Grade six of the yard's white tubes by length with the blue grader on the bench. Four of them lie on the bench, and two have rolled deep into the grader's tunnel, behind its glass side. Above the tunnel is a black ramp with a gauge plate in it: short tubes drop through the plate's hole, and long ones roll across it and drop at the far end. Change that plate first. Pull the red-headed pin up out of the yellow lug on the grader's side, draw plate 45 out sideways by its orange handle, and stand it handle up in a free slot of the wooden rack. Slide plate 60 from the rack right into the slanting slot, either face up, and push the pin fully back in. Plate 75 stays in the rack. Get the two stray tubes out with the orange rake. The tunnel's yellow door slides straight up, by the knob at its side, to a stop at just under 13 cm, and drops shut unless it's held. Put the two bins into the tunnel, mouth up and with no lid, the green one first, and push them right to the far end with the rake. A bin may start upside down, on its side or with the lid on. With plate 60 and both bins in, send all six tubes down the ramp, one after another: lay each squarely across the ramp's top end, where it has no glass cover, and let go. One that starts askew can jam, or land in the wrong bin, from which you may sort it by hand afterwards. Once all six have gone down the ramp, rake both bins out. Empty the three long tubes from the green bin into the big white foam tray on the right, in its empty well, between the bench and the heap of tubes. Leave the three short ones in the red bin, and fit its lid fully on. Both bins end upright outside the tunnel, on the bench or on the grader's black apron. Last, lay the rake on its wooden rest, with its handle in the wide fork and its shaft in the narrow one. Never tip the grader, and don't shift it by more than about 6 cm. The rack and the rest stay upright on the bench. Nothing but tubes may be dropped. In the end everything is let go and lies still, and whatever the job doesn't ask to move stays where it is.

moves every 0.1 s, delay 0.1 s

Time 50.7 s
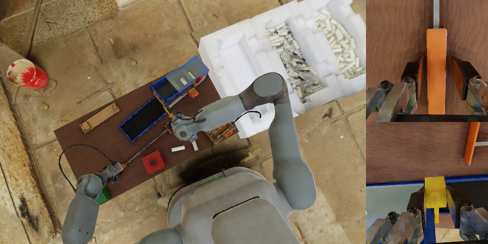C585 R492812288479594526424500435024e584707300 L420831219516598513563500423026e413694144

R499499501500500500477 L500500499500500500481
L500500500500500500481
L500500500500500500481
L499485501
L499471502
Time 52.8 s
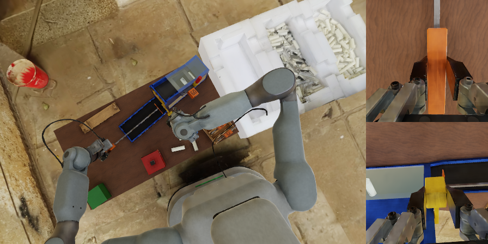C585 R492794288479594526424501435024e586696302 L408820246513599511564500423020e409700161

Re498492500 L498497509
Re498491500 L497497508
L498497507
L498498504
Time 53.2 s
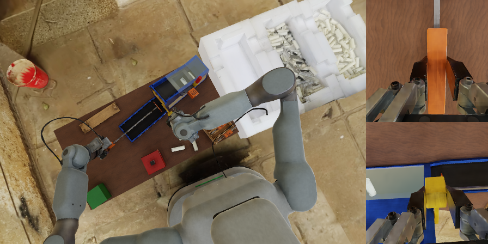C585 R492794288479594526424501435024e586694302 L407820248513599511564500424020e409700162

L500498503
L500498503
L500498503
L500498503
L500498503
L500498503
L500498502
hold
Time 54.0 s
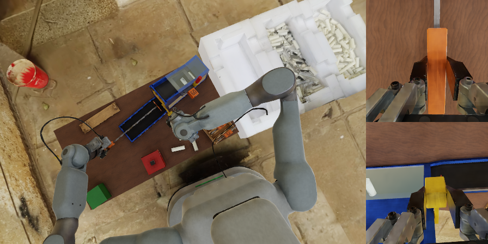C585 R492794288479594526424501435024e586694302 L407819249513599511564500424020e409701163

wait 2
L511499510
L523499519
L532499527
L521500517
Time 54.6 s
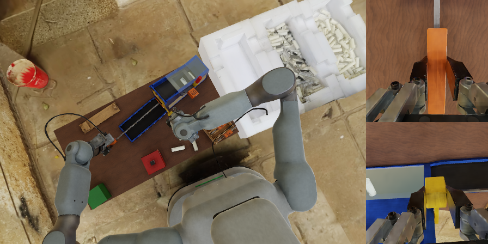C585 R492794288479594526424501435024e586694302 L412819254513599511565500424020e408701166

L519500516
L523500520
L532499526
L520500516
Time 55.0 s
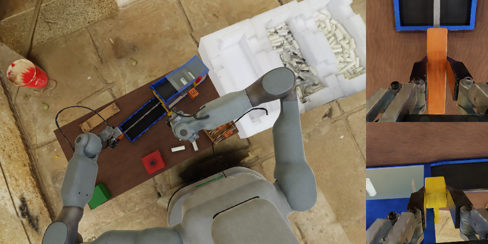C585 R492794288479594526424501435024e586694302 L421819262513599511565500424020e408703173

L519500516
L523501520
L531500525e503513521
L519501515e502509512
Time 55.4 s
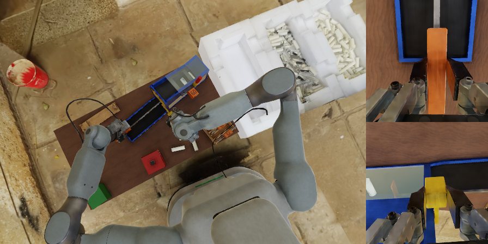C585 R492794288479594526424501435024e586694302 L430819270513599511565500424020e409706180

L520501514
L523501518
L530500525
L518501516
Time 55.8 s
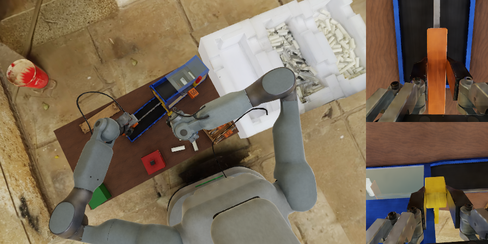C585 R492794288479594526424501435024e586694302 L439819277513599511565500424020e410709188

L517501516
L520501519
L525500523
L512501514
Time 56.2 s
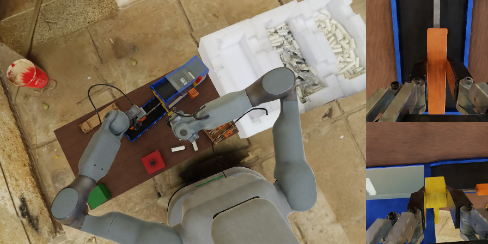C585 R492794288479594526424501435024e586694302 L449819285514598511565499424020e412705199

L513502514
L519503519
L518501517
L509505512
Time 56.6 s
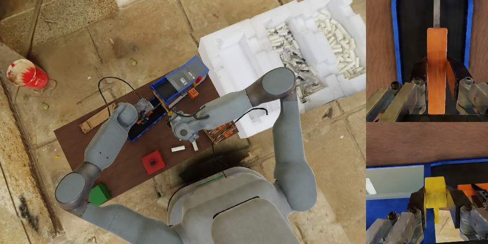C585 R492794288479594526424501435024e586694302 L458819292514598511565500424020e416700211

L508509510
L507515506499500502490e511497521
L501520500498500503490e511496520
L487513492498500503490
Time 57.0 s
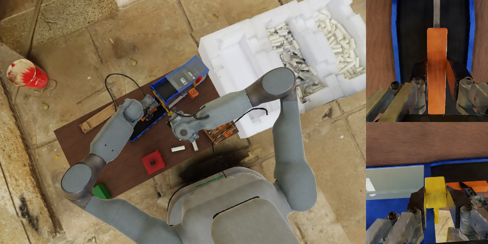C585 R492794288479594526424501435024e586694302 L462823295513599511565500424020e419700217

L479505486
L476501483
L480501481e493484488
L478501478e493482487
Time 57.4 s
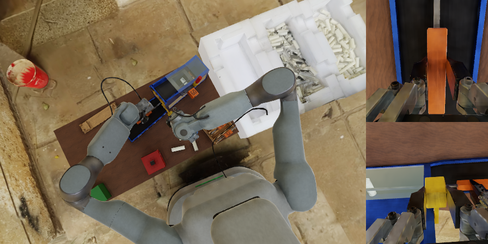C585 R492794288479594526424501435024e586694302 L454825291511599510565500424020e417697215

L471500476
L478501481
L481501481
L478501478
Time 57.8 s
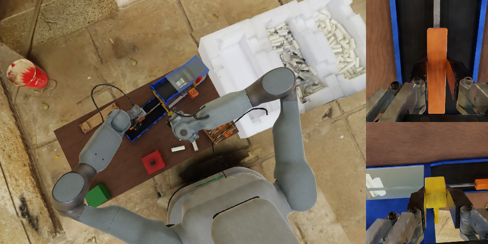C585 R492794288479594526424501435024e586694302 L445825283511599510565500424020e415692209

L478502480e495489486
L480501481e496488488
L476500478
L478501479
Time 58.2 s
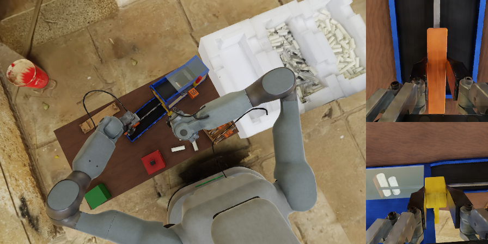C585 R492794288479594526424501435024e586694302 L437825276511599510565501424020e412689203

L480501480
L477500478
L479501480
L480501481
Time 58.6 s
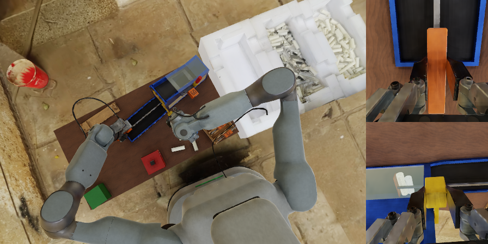C585 R492794288479594526424501435024e586694302 L427825268511599510565500424020e410688195

L476500479
L478501480
L478501481
L476500479
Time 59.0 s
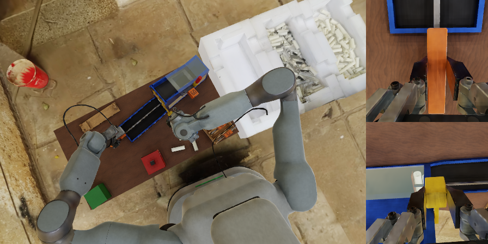C585 R492794288479594526424501435024e586694302 L420825261511599510565500424020e409687188

L477501480
L477501481e498505479
L475500479e498506475
L478502482
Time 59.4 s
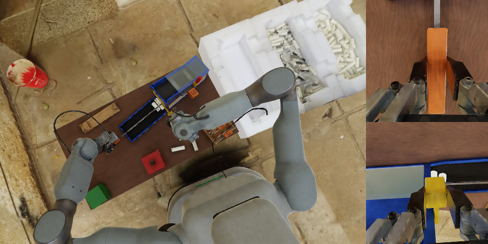C585 R492794288479594526424501435024e586694302 L411825253511599510564500423020e408687181

L479502482
L475501478
L476501479
L477501481
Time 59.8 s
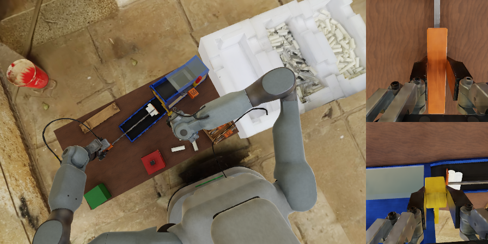C585 R492794288479594526424501435024e586694302 L402825245511599510565500424020e407688174

L475500479
L476501479e501506483
L478501481e501507484
L480500483
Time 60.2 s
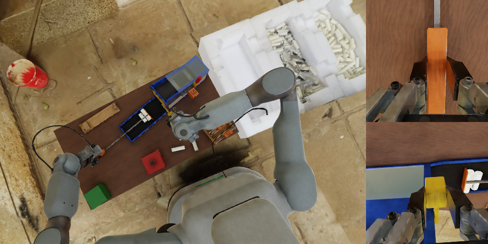C585 R492794288479594526424501435024e586694302 L393825238511599509564500423020e408689168

L478501481
L487502488
L489502490
L490501489
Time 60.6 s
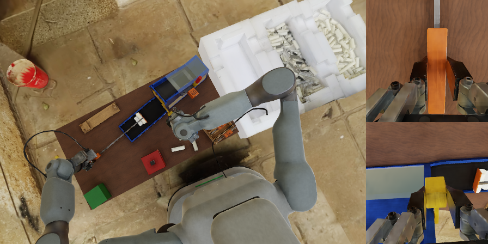C585 R492794288479594526424501435024e586694302 L387825234511599510565501424020e408690165

L488502487
L490502489
L492501491
L494502491
